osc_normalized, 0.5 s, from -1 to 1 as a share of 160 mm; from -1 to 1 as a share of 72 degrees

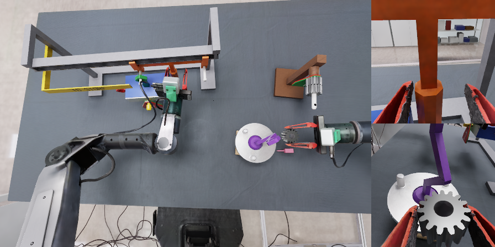R 342 -293 164, 0 94 -34, 98 6 16, 42. L 548 52 196, 99 -13 -6, -13 -99 -3, 51. Camera 304 -8 717, 15 7 -99, -2 -100 -7

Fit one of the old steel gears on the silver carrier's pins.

[0.016, 0.051, -0.030, 0.053, 0.075, -0.051, 0.48, 0.000, 0.000, 0.000, 0.000, 0.000, 0.000, -0.03]
